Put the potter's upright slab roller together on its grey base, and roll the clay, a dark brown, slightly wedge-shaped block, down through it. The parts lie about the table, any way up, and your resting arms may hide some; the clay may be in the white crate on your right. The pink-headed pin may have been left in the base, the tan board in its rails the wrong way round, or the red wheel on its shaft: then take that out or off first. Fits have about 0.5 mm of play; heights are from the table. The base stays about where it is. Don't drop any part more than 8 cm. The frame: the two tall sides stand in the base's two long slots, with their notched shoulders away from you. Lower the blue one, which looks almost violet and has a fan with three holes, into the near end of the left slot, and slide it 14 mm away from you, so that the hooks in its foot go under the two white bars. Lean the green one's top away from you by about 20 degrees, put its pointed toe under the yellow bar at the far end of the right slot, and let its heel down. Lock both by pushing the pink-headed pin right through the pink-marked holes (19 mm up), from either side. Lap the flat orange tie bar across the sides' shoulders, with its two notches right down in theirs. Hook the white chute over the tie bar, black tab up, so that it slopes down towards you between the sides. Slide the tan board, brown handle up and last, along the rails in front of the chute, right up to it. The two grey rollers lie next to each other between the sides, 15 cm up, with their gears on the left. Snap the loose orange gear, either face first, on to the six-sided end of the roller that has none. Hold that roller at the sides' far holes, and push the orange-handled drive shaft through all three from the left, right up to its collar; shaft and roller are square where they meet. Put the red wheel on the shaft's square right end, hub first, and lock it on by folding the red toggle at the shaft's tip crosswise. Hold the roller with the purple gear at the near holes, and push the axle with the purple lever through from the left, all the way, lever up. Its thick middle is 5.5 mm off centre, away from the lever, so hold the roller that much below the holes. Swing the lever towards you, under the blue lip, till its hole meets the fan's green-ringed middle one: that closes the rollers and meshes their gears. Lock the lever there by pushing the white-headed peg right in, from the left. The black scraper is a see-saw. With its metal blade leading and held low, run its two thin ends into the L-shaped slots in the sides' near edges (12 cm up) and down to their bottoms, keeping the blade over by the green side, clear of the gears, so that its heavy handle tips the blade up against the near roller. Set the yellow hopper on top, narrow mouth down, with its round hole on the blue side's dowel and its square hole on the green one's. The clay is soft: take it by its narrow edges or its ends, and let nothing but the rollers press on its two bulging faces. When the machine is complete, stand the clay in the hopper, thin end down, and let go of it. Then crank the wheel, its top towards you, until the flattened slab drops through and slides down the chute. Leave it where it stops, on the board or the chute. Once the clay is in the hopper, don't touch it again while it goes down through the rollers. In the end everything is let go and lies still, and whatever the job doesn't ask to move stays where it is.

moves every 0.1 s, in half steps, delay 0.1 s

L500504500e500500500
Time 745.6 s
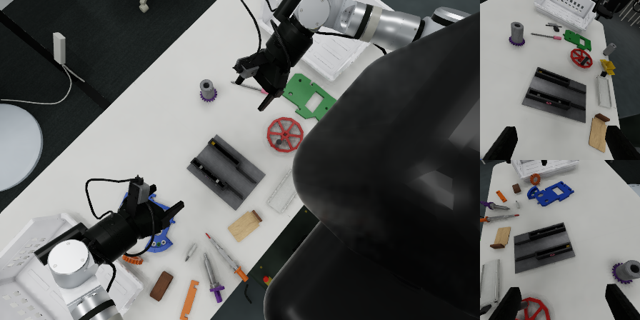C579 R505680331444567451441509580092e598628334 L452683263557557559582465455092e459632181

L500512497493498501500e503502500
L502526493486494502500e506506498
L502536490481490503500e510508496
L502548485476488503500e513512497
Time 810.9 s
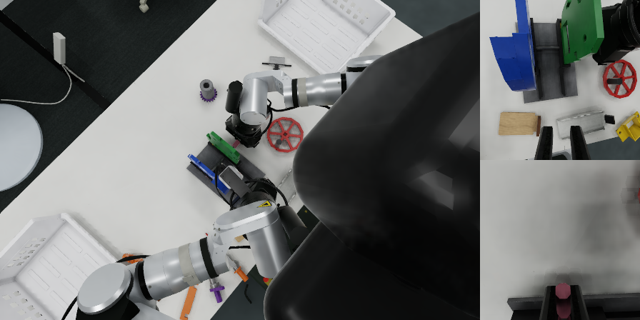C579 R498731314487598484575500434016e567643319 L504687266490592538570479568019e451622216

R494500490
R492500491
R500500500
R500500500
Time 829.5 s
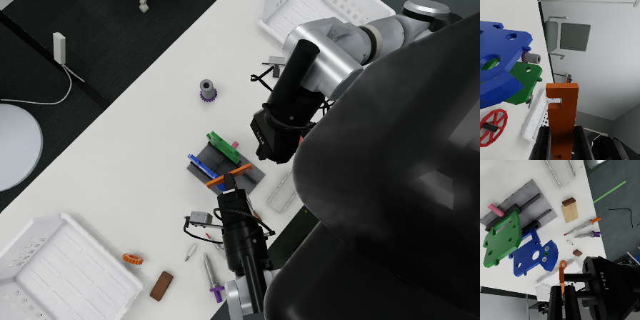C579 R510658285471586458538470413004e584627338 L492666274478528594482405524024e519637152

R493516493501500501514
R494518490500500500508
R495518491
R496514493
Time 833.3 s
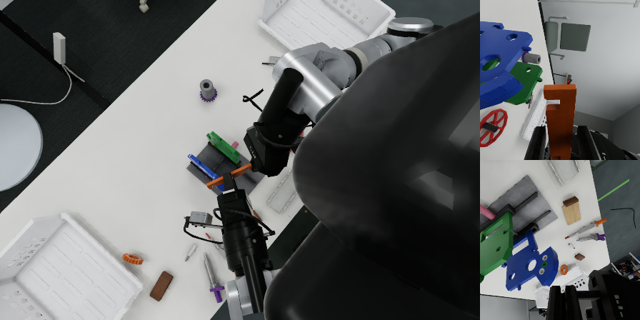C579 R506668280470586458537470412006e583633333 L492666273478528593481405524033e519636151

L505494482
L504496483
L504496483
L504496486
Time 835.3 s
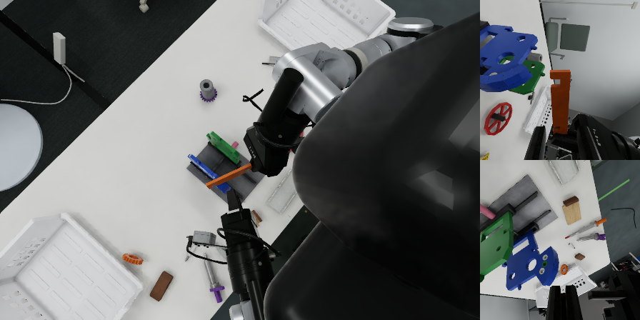C579 R506668280470586458537470412007e583633333 L495663263478528593481405524033e522627144

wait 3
R499502501501498501494e497500500
R491508505501494501494e493498501
R482514513503490500494e486494505
R473516521503484503494e477492507
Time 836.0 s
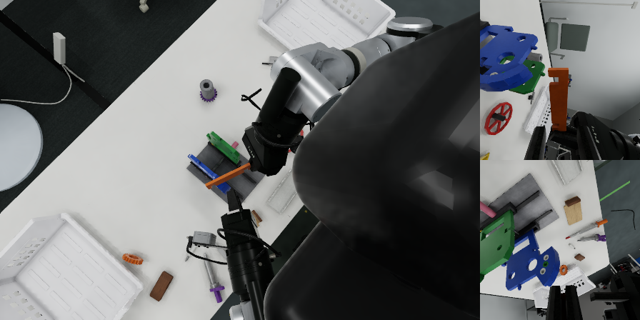C579 R505669281471586458540471413007e582632333 L495663263478528593481405524033e522626143

R466518528504480504494e475490508
R460522536504480504494e471488510
R454522541504480507494e468484509
R452520545505480509494e467482511
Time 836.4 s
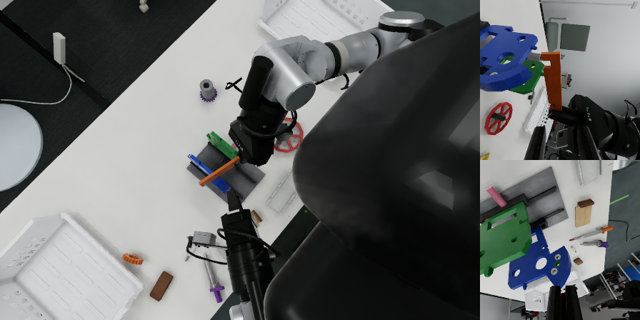C579 R498674287474586456554475419006e576630335 L495663263478528593481405524033e522626143

R452518548505480509494e465480509
R449514551505482512494e465480509
R450510552505484512494e468480507
R454508551505486512494e471482507
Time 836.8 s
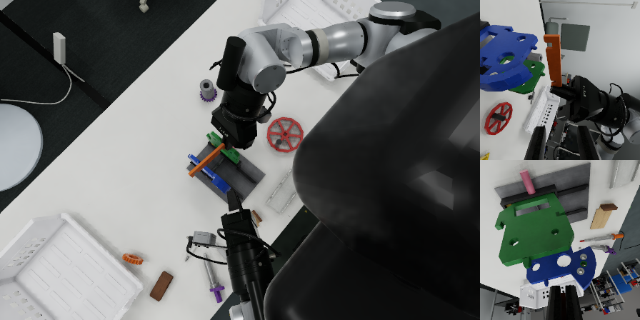C579 R488678297474586456567483428006e570626337 L495663263478528593481405524033e522626143

R459504547505488512494e476482506
R468502539504490510494e480484504
R476500530504494507494e484488503
R485500519503496503494e490494501
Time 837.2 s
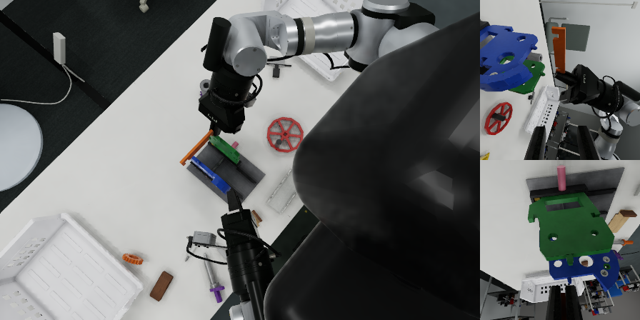C579 R481679306471585456574491433006e565623338 L495663263478528593481405524033e522626143

R493500507e496498501
hold
hold
hold
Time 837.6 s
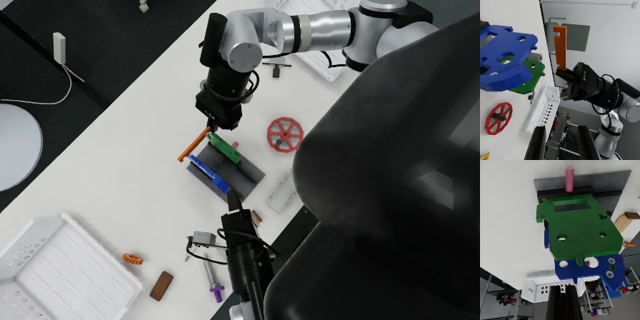C579 R480679307471585456575492434007e564623337 L495663263478528593481405524033e522626143

hold
R493506507501500504494e500508494
R475530523505500509494e493528477
R465566539508502512494e484552455
R477598537507502507494e480566438
R500618521503500500494e480566429
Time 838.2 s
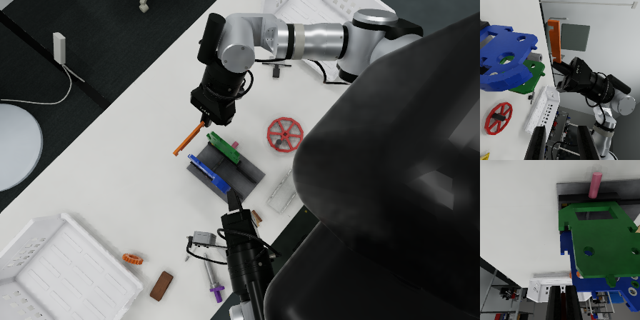C579 R474687314465585462576502435006e561629332 L495663263478528593481405524033e522626143

R520614498498498494494e484554434
R524580484496500493494e491536454
R513534488e498516480
R503508495
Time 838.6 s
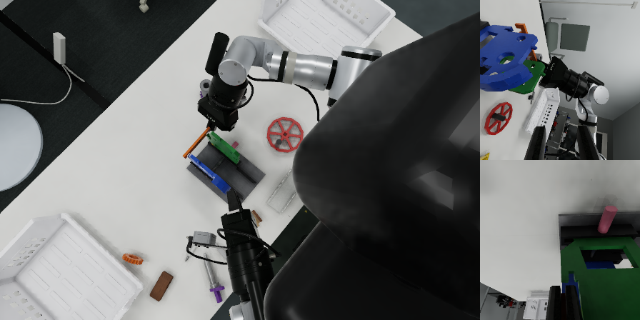C579 R476706316467586462576501436007e559638322 L495663263478528593481405524033e522626143

hold
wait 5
R504504499
R506506498
R504506496
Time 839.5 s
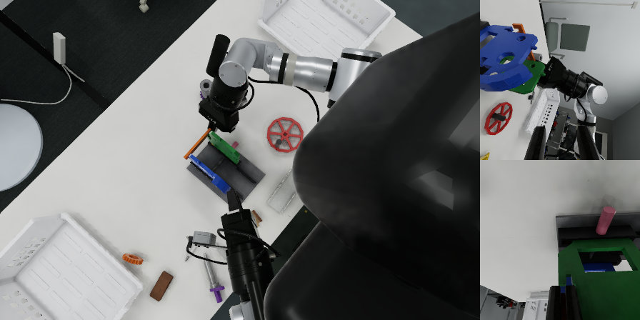C579 R477707315468586462576500435007e559639321 L495663263478528593481405524033e522626143

R503504497
R503504495
R503506495
R504506496
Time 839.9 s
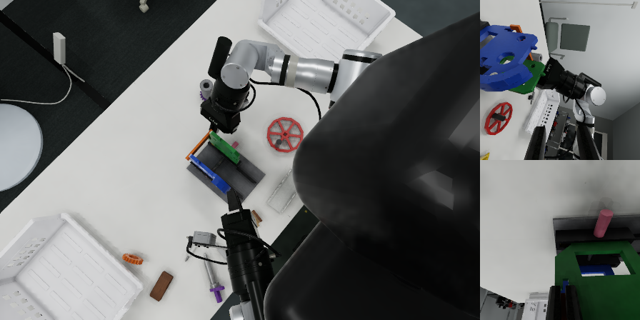C579 R478708315468586462576500435007e560639320 L495663263478528593481405524033e522626143

R504506496
R502506496
R500508497
R499508499
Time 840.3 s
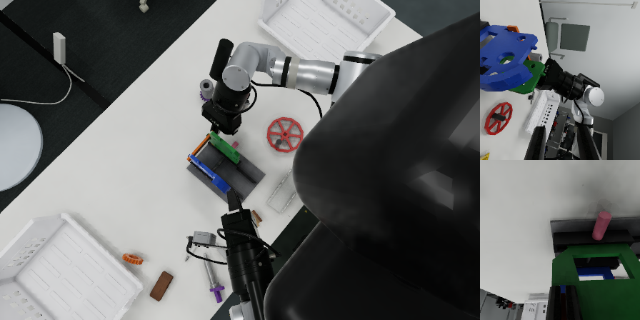C579 R479709314467586462576500435007e560640320 L495663263478528593481405524033e522626143

R500508500
R499508499
R499508499
R499506499
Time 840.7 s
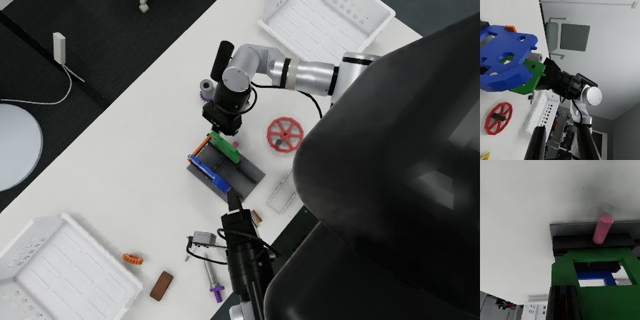C579 R479711314467586462576500435007e560640319 L495663263478528593481405524033e522626143

R499506499
R499506499
R499508499
R497508500
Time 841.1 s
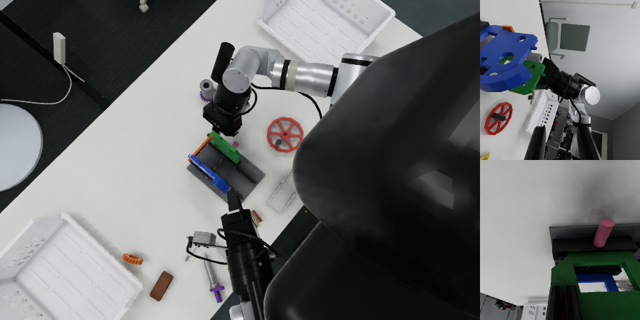C579 R479713314467586462576500435007e560640319 L495663263478528593481405524033e522626143

R499508499
R499506499
R499506499
R499508499
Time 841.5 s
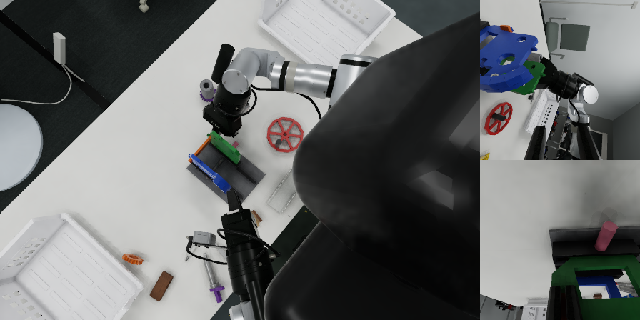C579 R479714314467586462576500435007e559640319 L495663263478528593482405524033e522626143

R499508499
R499504499
hold
hold
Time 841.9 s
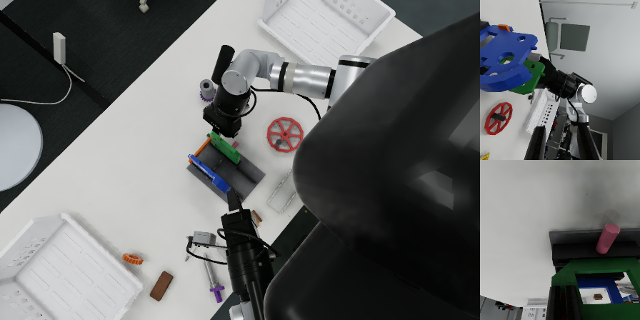C579 R479715314467586462576500435007e558640318 L495663263478528593482405524033e522626143

hold
R500500500499500499514
R500500500499500499509
R500500500500500500506
hold
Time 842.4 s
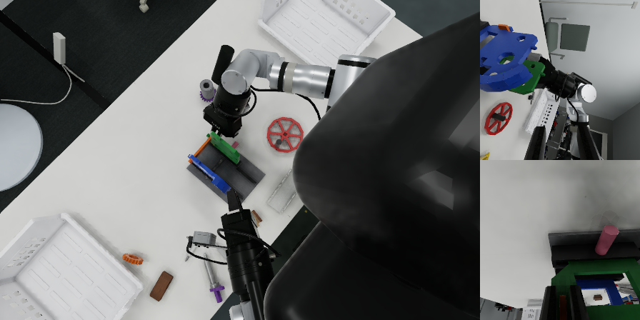C579 R479716314468587461576499435016e558640318 L495663263478528593482405524033e522626143

hold
hold
R507482507
R513466515
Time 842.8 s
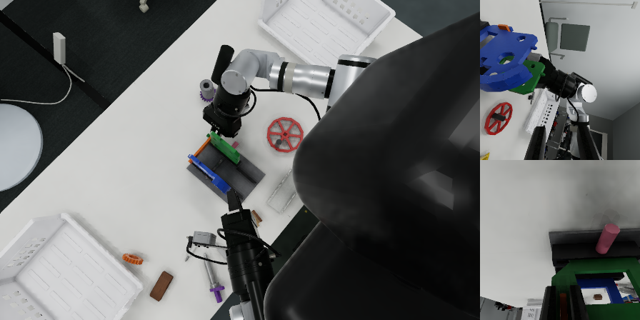C579 R479715314468586461576499435016e559640319 L495663263478528593482405524033e522626143

R516458524
R518458524
R510476515
R504494507
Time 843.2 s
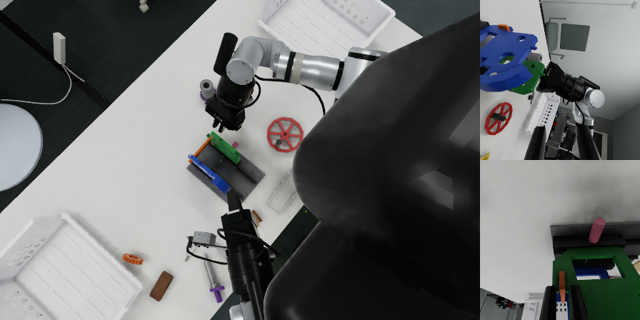C579 R482707317468586461576500435016e563640322 L495663263478528593482405524033e522626143

hold
hold
R507502502499502499500e507502502
R522508504497512497500e525506502
R545518508495522494500e552514502
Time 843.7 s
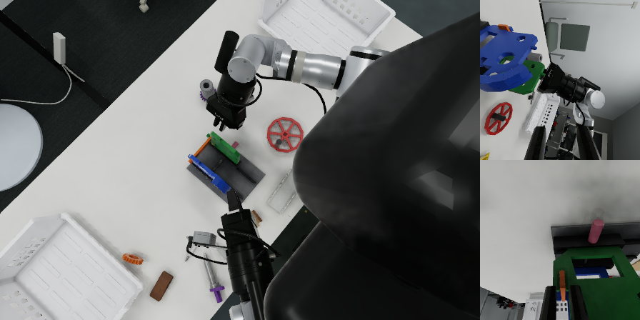C579 R483707318467586462575499434016e565640322 L495663263478528593482405524033e522626143

R569526508492530491500e575516500
R586526504489538488500e592514498
R601524496487542485500e605508495
R608522487485542484500e611502492
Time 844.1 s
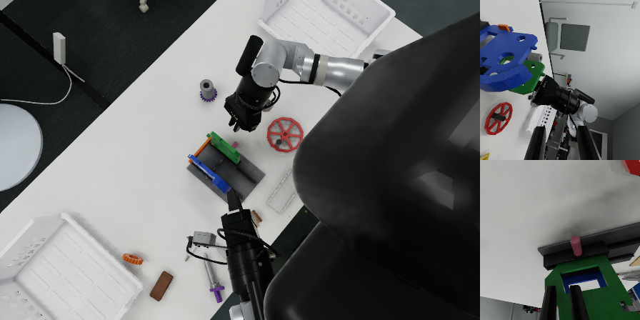C579 R496711318464586464556489418016e580642322 L495663263478528593482405524033e522626143

R610514477485540484500e611492487
R607506467485536484500e607486485
R599500463484532485500e594480486
R583496464487526488500e579476486
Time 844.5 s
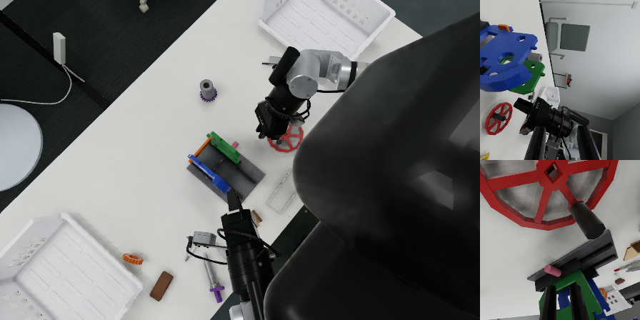C579 R516712313463586464528474408016e600641320 L495663263478528593482405524033e522626143

R563494468489518491500e560478489
R540494478495510494500e534486494
R517498493e514494498
R504500502
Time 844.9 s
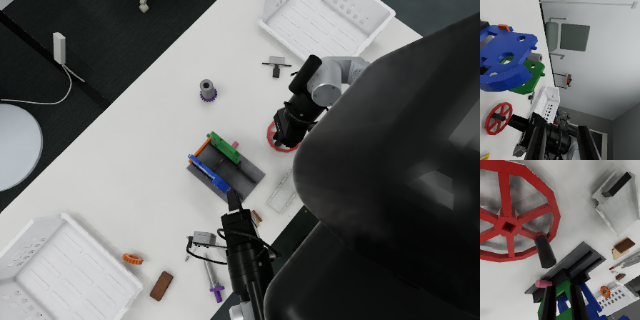C579 R526711307464586463516467407016e611637318 L495663263478528593482405524033e522626143

hold
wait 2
R507502499497504497500e506498500
R526510487489516491500e517490498
R550518475480532483500e534480496
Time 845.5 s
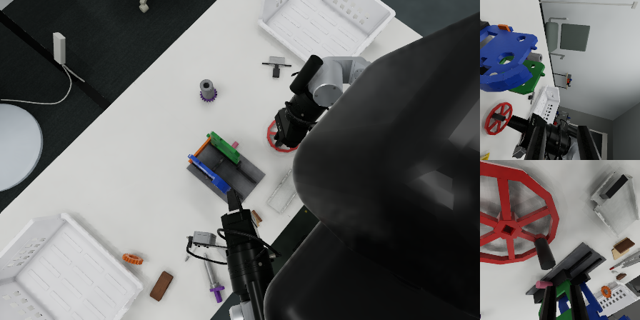C579 R528712307464586463512465407016e613636318 L495663263478528593482405524033e522626143

R573522462473542476500e547472493
R588522457470548473500e553466493
R591520454471550470500e553462493
R586516456473546470500e546462494
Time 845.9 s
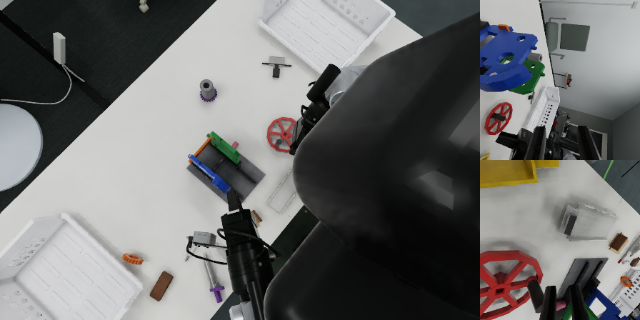C579 R541715300465584458475448418016e621631317 L495663263478528593482405524033e522626143

R569508463479536476500e534468496
R545504476487522485500e521480497
R519502488495508494500e509492498
R506500495
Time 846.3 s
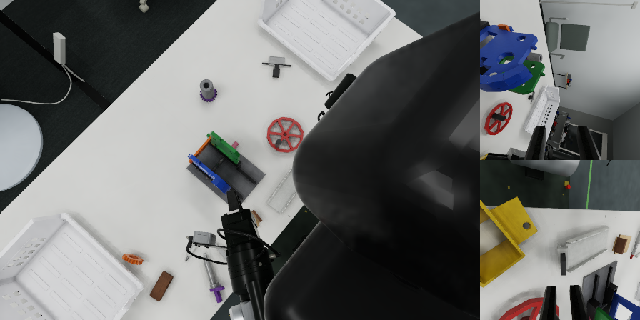C579 R553717294467583455450444434016e627626316 L495663263478528593482405524033e522626143

hold
hold
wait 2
R495508491499498501512
R491518487500498500512
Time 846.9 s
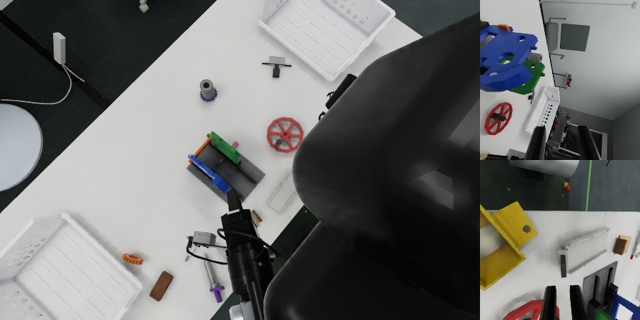C579 R553718293467583455450444434018e627626316 L495663263478528593482405524033e522626143

R487522485501500501507
R489516491
R492518491
R489522491
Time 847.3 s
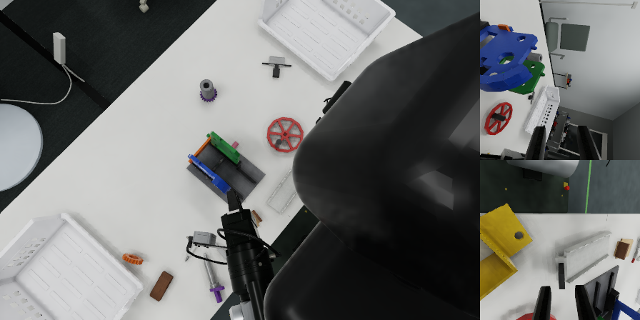C579 R552721291467583455451444434027e626629314 L495663263478528593482405524033e522626143

R487524488
R489516494
R491516492
R489522491
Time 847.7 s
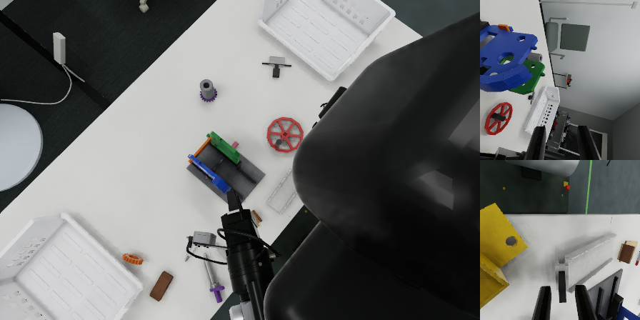C579 R550725289467583455451444434027e624632312 L495663263478528593482405524033e522626143

R491514492500500500473
R493504498500500500473
R497500503500500500486
R499500501500500500493
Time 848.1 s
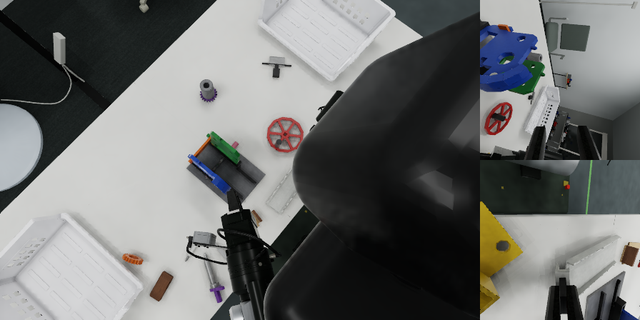C579 R549727287467583454451444434008e622634311 L495663263478528593482405524033e522626143

R499502501500500500493
R499502501500500500493
R499478501
R501456501
R501420501
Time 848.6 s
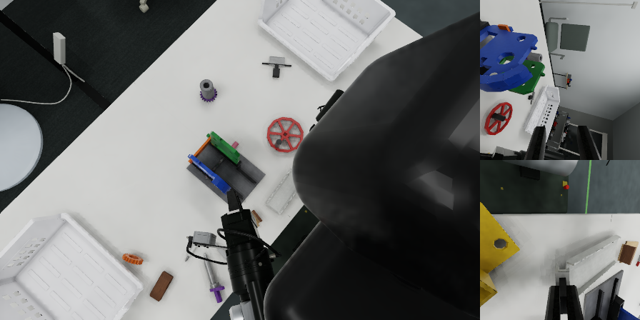C579 R548723287467582454450443434008e624632312 L495663263478528593482405524033e522626143

R506396500
R504432502
R506482500
R504500499
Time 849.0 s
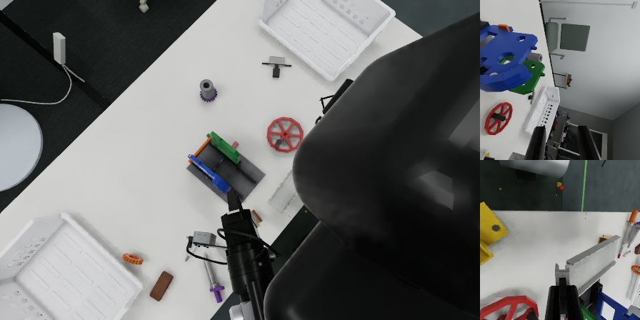C579 R549710288467583454451443434008e628626315 L495663263478528593482405524033e522626143

hold
hold
R497498500501498501493e499502501
R488498508503492503493e488506508
R473498518505482506493e475512517
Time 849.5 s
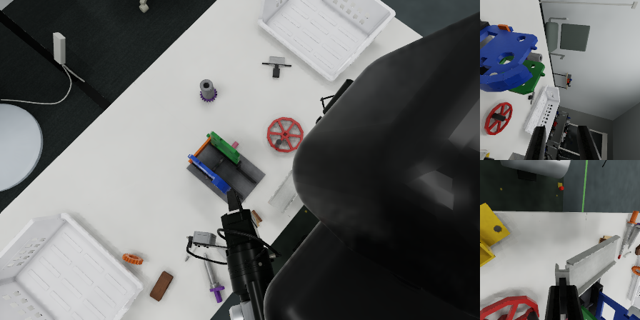C579 R549710288467583454452444433008e627626316 L495663263478528593482405524033e522626143

R456496529509474510493e460518527
R441490533510468515493e450520534
R431482540512460516493e438518542
R419474545514456519493e426516547
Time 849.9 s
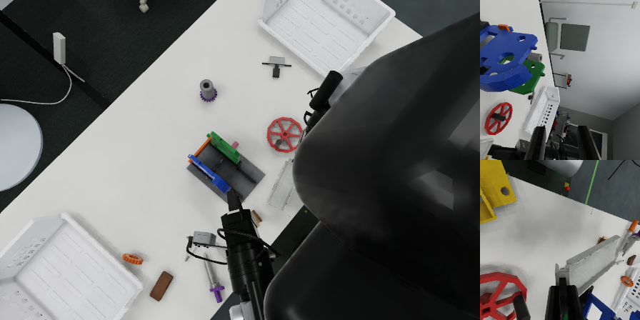C579 R541709293471583453472445421008e619628321 L495663263478528593482405524033e522626143

R408462547514452522493e416510550
R404450548513446523493e409502551
R399436549515444526493e403494551
R397424546517444528493e401484548
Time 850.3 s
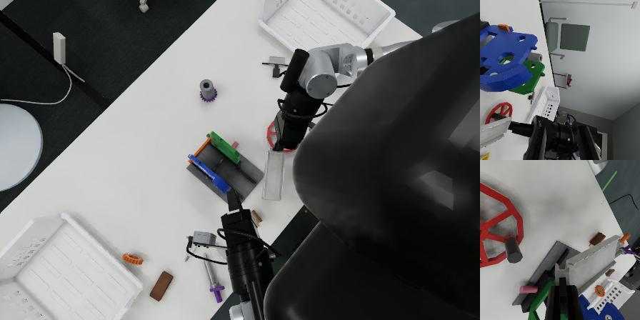C579 R524701302477584451512452413008e603630331 L495663263478528593482405524033e522626143

R400414538514442528493e398474545
R404404534514442528493e400464541
R410398529514444528493e404456534
R421396522513448526493e410452529
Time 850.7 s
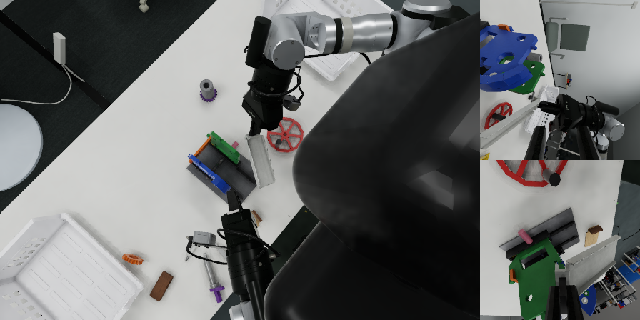C579 R507684309482585450555467424008e584624339 L495663263478528593482405524033e522626143

R431396516510450523493e421448522
R443402511510454520493e428448516
R450412507509462519493e441452512
R462426502506470516493e456458507
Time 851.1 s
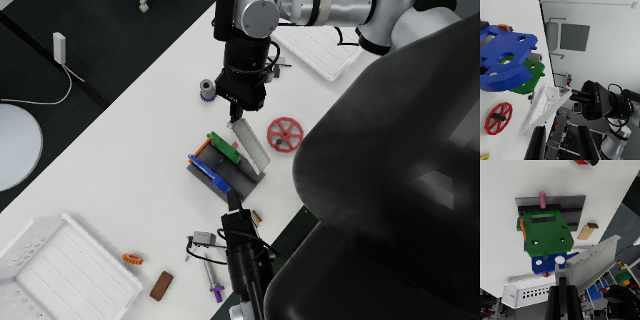C579 R495664312487586450583482447008e569615343 L495663263478528593482405524033e522626143

R474444501505478512493e469468504
R484466500504486507493e480482502
R493486498503494503493e492492499
R499496499
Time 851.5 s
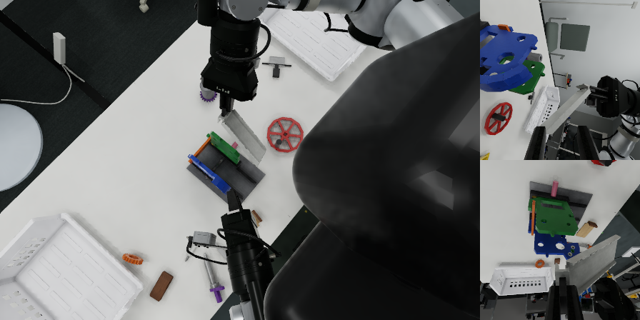C579 R490655312487587451590490459008e563609344 L495663263478528593482405524033e522626143

hold
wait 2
R495504494500500497493e492500497
R483518481505504490493e471498491
R468536464514510482493e446494481
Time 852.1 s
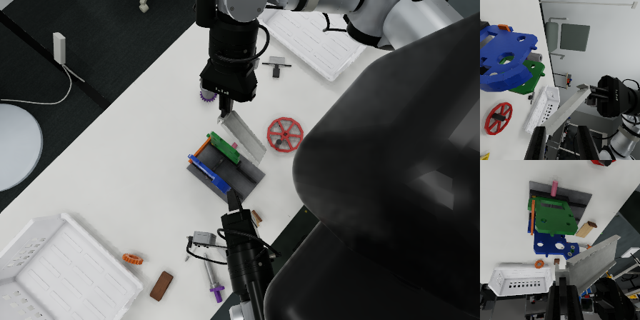C579 R490656311489587452590488458008e561609344 L495663263478528593482405524033e522626143

R457546452524512479493e424490471
R452550449532514479493e412484461
R450548453539514484493e408476453
R453542462543512488493e411472448
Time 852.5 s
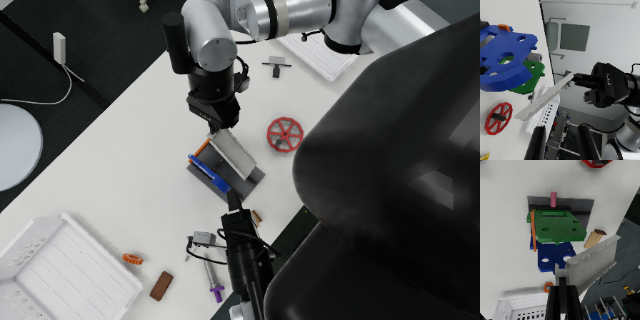C579 R482666303499596471582484444008e547607338 L495663263478528593482405524033e522626143

R456532475543510494493e424470447
R463520485535506501493e443474457
R475508493523504501493e465482472
R487500498510502502493e487492488
